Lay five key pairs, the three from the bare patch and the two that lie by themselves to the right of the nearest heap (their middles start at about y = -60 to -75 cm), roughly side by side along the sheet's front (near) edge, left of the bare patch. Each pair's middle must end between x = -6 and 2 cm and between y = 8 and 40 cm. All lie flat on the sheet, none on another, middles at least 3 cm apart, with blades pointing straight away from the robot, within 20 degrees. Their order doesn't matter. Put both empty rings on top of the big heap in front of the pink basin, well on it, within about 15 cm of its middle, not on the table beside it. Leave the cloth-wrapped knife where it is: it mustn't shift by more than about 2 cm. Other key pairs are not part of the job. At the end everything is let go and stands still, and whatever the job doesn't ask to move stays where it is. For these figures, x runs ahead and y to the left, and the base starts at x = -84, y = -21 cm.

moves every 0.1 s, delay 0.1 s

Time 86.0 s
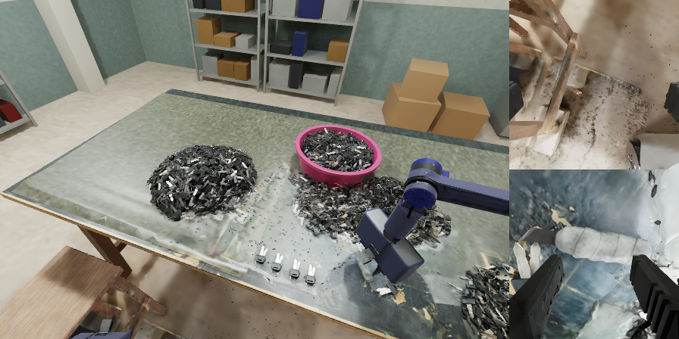C542 R581657325502600503475497597039e653562284 L391728308500586552600500501083e387645186 E500542

R528499473497512501500e527492477
R515499483498507501500e516495486
R505500494e506498494
hold
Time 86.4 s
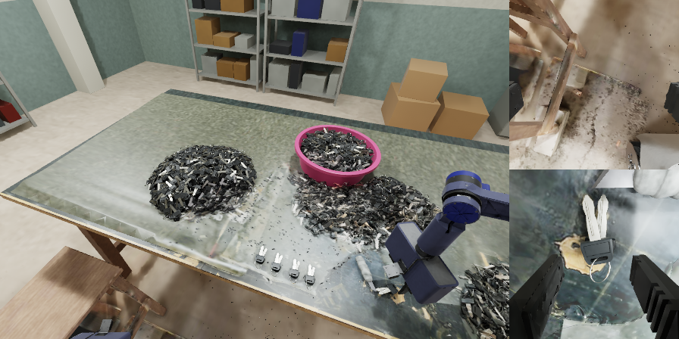C542 R591657315500600500491500600039e663559276 L391728308500586552600500501083e387645186 E500542

hold
hold
hold
R500506500500500500506
R500512501501500500506
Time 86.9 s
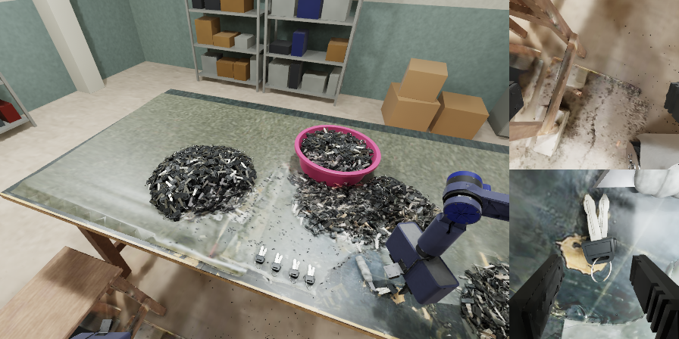C542 R591657315500600500491500600040e663560276 L391728308500586552600500501083e387645186 E500542

R499513501
R499514500
R499514500
R499513500
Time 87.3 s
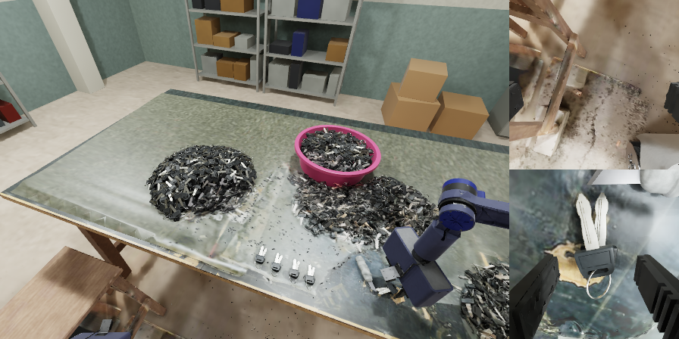C542 R591663316500600501491499600044e663562276 L391728308500586552600500501083e387645186 E500542

R499510500
R499507500
R500505500
R500502500500500500472
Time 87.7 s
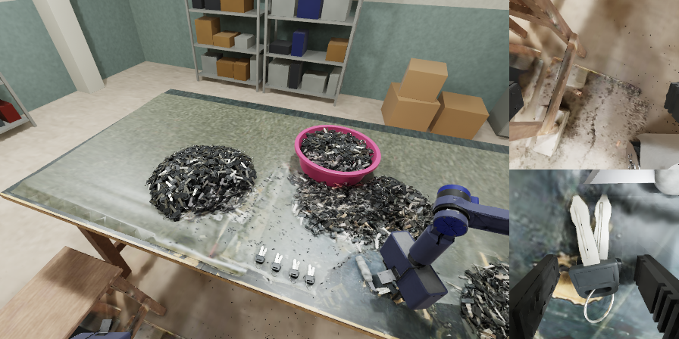C542 R590666316500600501491499600044e662564276 L391728308500586552600500501083e387645186 E500542

R500500500500500500472
R500500500500500500484
R500501500500500500489
R500500500500500500489
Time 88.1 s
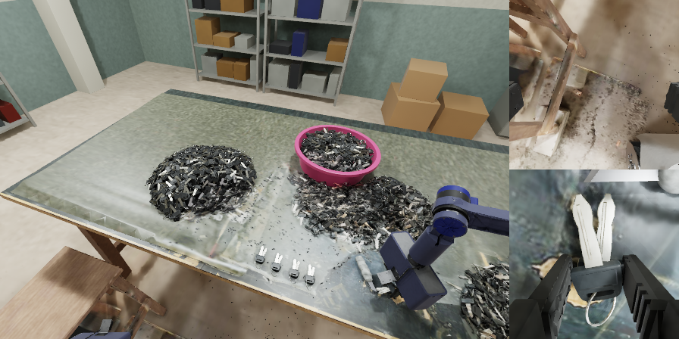C542 R590667316500600501491499600028e662564276 L391728308500586552600500501083e387645186 E500542

R500500500500500500489
R500494500
R500488501
R499487500
R500486500
R500486500
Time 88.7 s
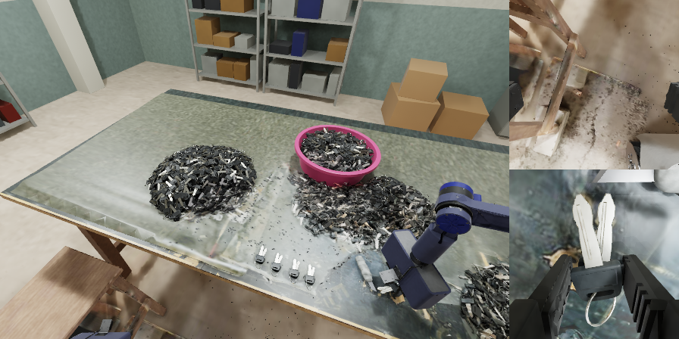C542 R591663315501600500491500600028e662562276 L391728308500586552600500501083e387645186 E500542

R500486500
R500487501
R500493501
hold
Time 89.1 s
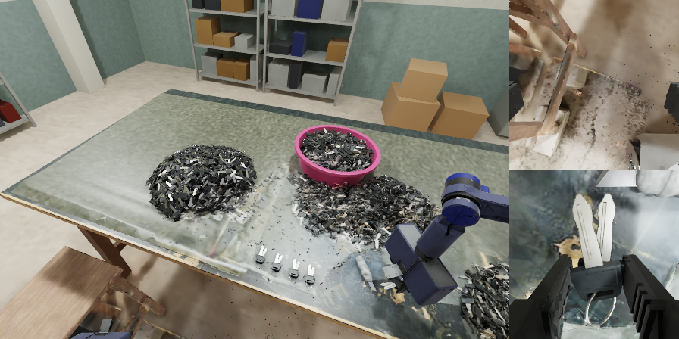C542 R591658315501600500491500600028e663560276 L391728308500586552600500501083e387645186 E500542

hold
hold
R499500502e499501501
R495499509501503500490e495503505
R489498519504506500490e490505509
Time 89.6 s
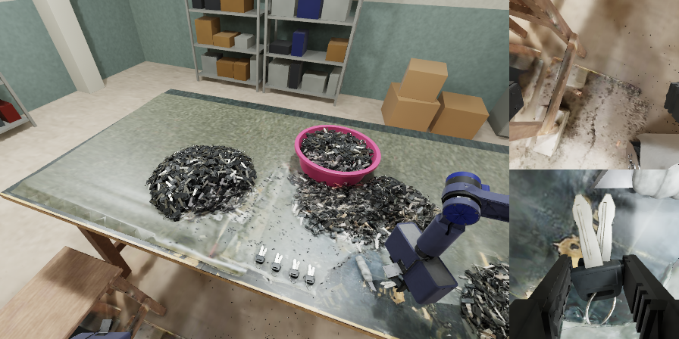C542 R590657316501600501492499600028e662560276 L391728308500586552600500501083e387645186 E500542

R483497527506508500490e485508513
R477495534506510500490e479511517
R471493539507512500490e473513519
R465492542508515502490e469515520
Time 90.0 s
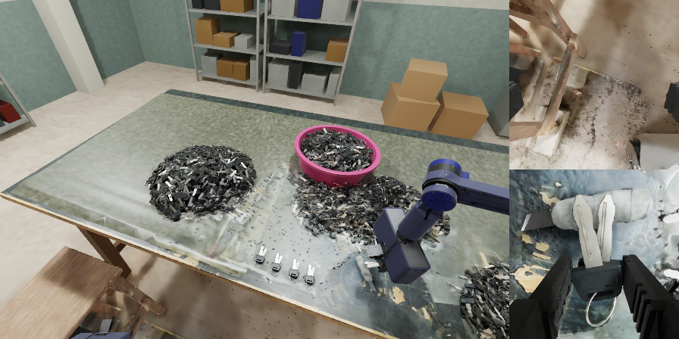C542 R582655330502600510507490599028e655563282 L391728308500586552600500501083e387645186 E500542

R460490544509518503490e465517520
R456489544509520504490e460519520
R451488542508522506490e456521519
R449488538507524507490e452522517
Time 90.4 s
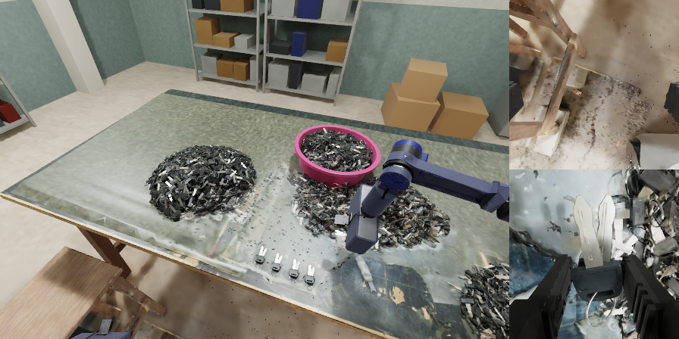C542 R562650352501597524541478588028e637572291 L391728308500586552600500501083e387645186 E500542

R447489533505525509490e449521514
R447491528504527510490e447521511
R448493521502529510490e444521507
R449496514500529510490e443520504
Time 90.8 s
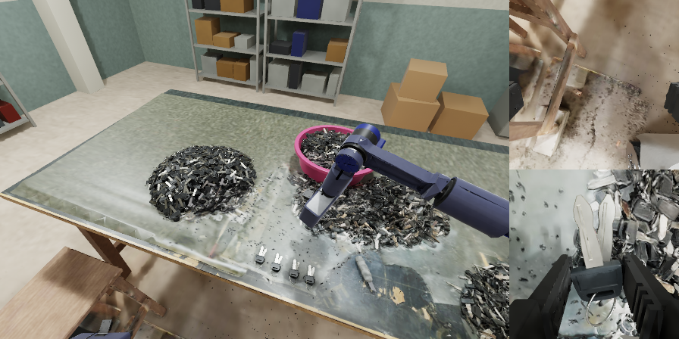C542 R543646364500595530573480565028e618580296 L391728308500586552600500501083e387645186 E500542

R450499507498529510490e443518500
R452503499496529509490e443516496
R454507492494528508490e445514493
R457509486493527507490e449512490
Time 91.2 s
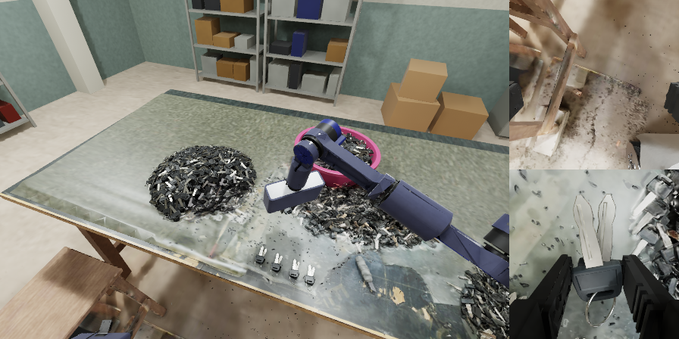C542 R522646366499596527597494525028e594587296 L391728308500586552600500501083e387645186 E500542

R460511480492525506490e452510488
R463513476491523505490e456508487
R466513472491522504490e459505486
R469512470491519502490e464503486
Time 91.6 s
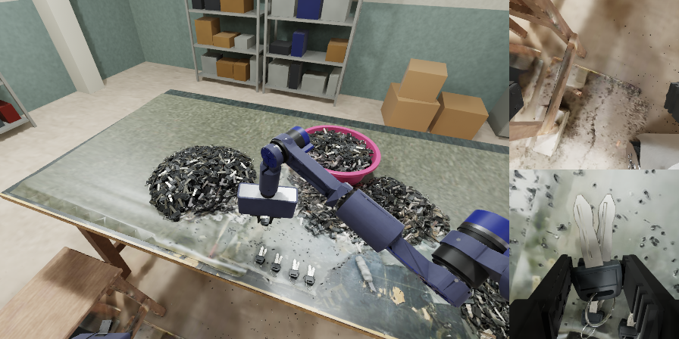C542 R506651358499599516599503486028e573591291 L391728308500586552600500501083e387645186 E500542

R473511471491516501490e467501487
R477509473492513500490e473500488
R482507478494510500490e479500490
R487505483496507500490e486501493
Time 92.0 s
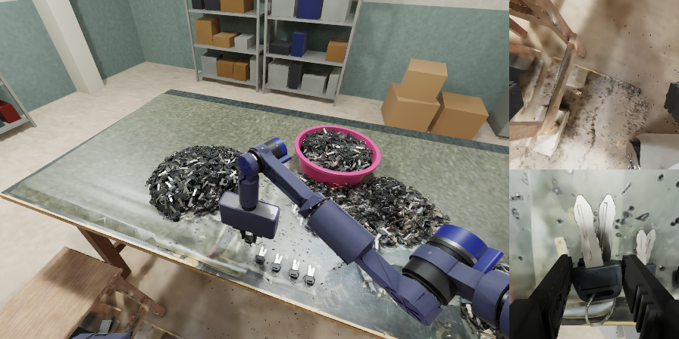C542 R496655347500600504593501462028e561592286 L391728308500586552600500501083e387645186 E500542

R493503490498504500490e492500496
R497501497e497499499
hold
hold
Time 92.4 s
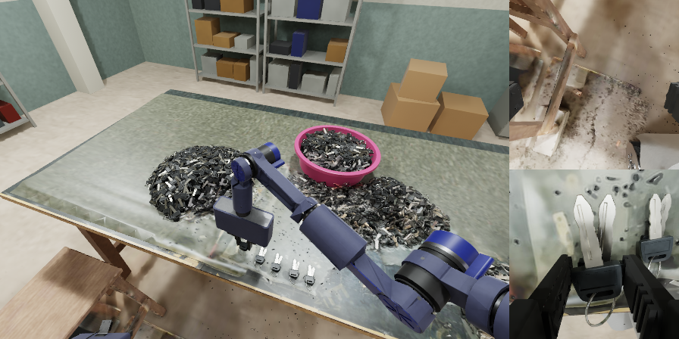C542 R493657343500600501590500457028e558593285 L391728308500586552600500501083e387645186 E500542

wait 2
R500506500
R500512500
R500514500499499500490
R500514499
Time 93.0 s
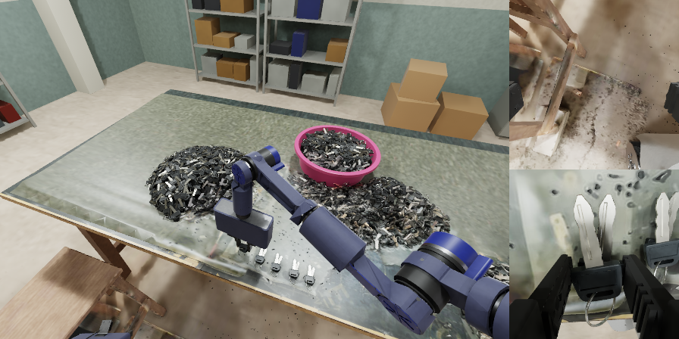C542 R493661343500600500591500458028e557593284 L391728308500586552600500501083e387645186 E500542

R500513499
R500513500
R500509500
R500505500
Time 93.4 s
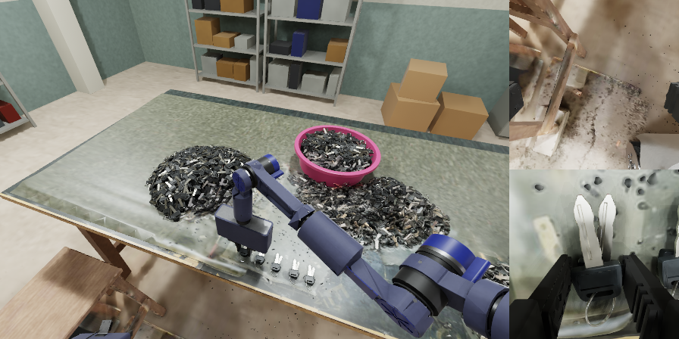C542 R493665343500600500591500458028e557594284 L391728308500586552600500501083e387645186 E500542

R500502500500499499514
R500501500500499499511
hold
hold
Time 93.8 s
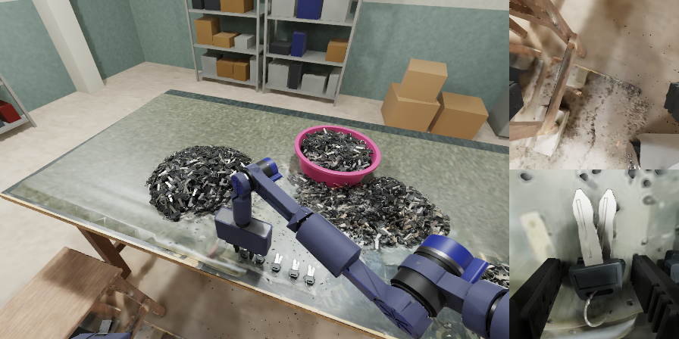C542 R493667342501600499591499458039e556593283 L391728308500586552600500501083e387645186 E500542

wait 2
R500493500
R500488500
R500486501
R500490500
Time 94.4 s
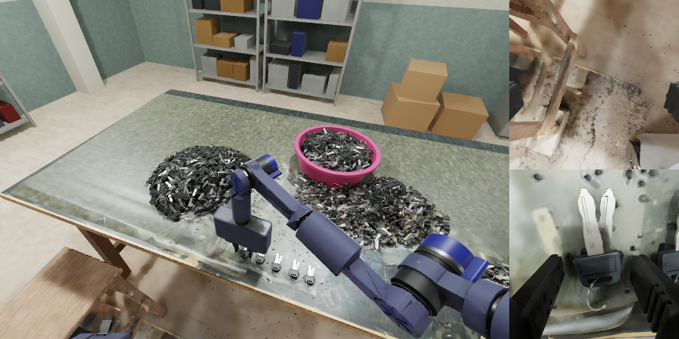C542 R493664342501600499591499459039e556593284 L391728308500586552600500501083e387645186 E500542

R501490500500501500540
R500487500500501500540
R500486501500500500530
R500487501500500500513
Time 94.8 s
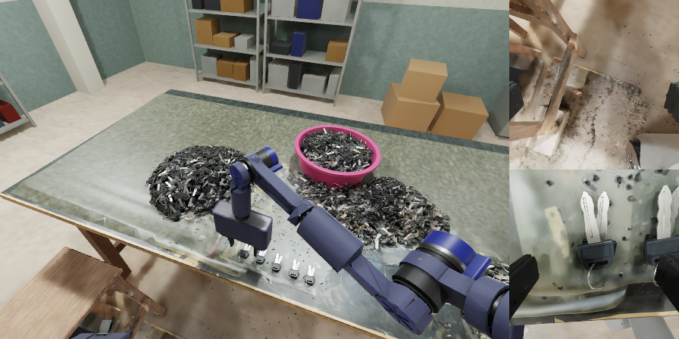C542 R493659342501600499591498458074e557592284 L391728308500586552600500501083e387645186 E500542

R500486500
R500486500
R500486500
R500489500
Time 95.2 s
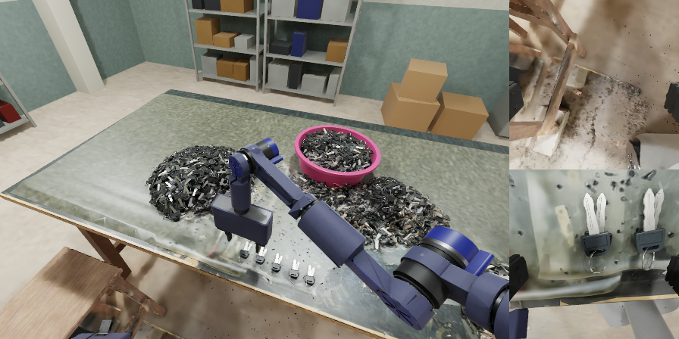C542 R493652342501600499591498458081e557590285 L391728308500586552600500501083e387645186 E500542

R500495501
hold
hold
hold
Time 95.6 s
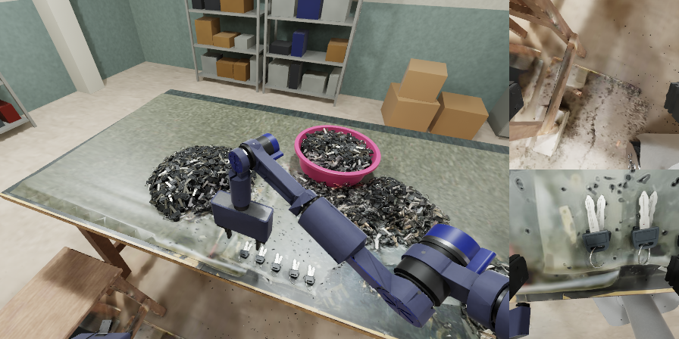C542 R493651342501600499591499458081e557590285 L391728308500586552600500501083e387645186 E500542

hold
hold
hold
hold
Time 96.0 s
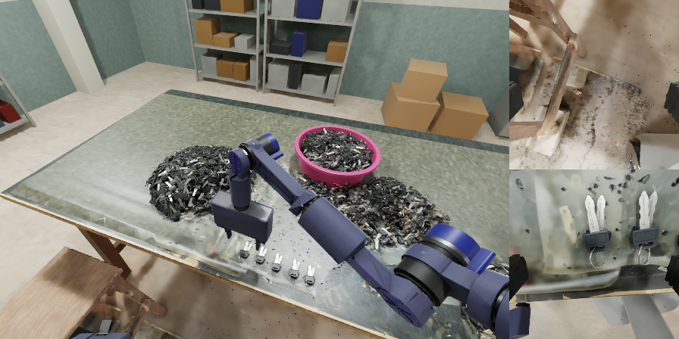C542 R493651342501600499591499458081e557590285 L391728308500586552600500501083e387645186 E500542

hold
hold
hold
hold
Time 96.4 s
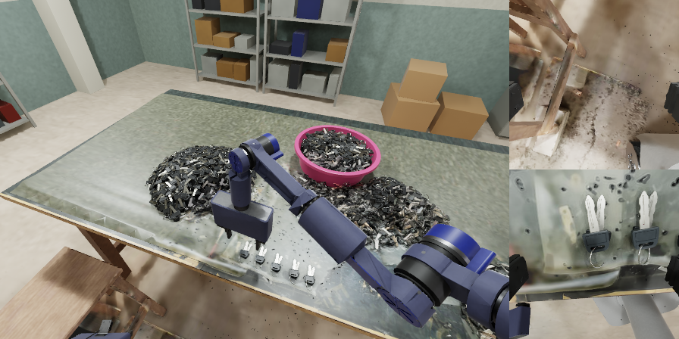C542 R493651342501600499591499458081e557590285 L391728308500586552600500501083e387645186 E500542

hold
hold
hold
hold
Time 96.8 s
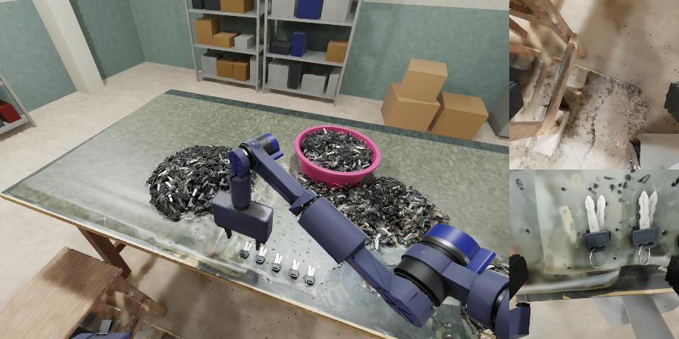C542 R493651342501600499591499458081e557590285 L391728308500586552600500501083e387645186 E500542

done
